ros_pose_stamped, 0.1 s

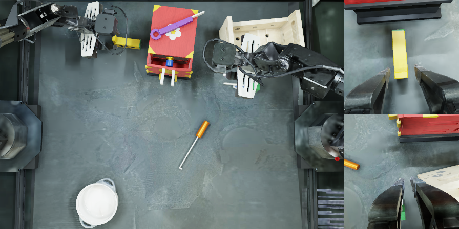R 168 -151 145, 5 43 -90, 99 -12 0, 7. L 282 158 44, -7 -61 -79, -99 12 0, 35. Camera 3 4 952, 7 -2 -100, 0 -100 2
right_pose: {position: {x: 0.1678, y: -0.1513, z: 0.1450}, orientation: {x: -0.731, y: -0.645, z: -0.167, w: 0.150}}
right_gripper: {position: 0.0071}
left_pose: {position: {x: 0.2819, y: 0.1576, z: 0.0437}, orientation: {x: 0.628, y: -0.707, z: 0.218, w: 0.244}}
left_gripper: {position: 0.0351}

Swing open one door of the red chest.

right_pose: {position: {x: 0.1739, y: -0.1182, z: 0.1618}, orientation: {x: -0.726, y: -0.646, z: -0.176, w: 0.153}}
right_gripper: {position: 0.0028}
left_pose: {position: {x: 0.2821, y: 0.1575, z: 0.0439}, orientation: {x: 0.627, y: -0.707, z: 0.218, w: 0.244}}
left_gripper: {position: 0.0357}
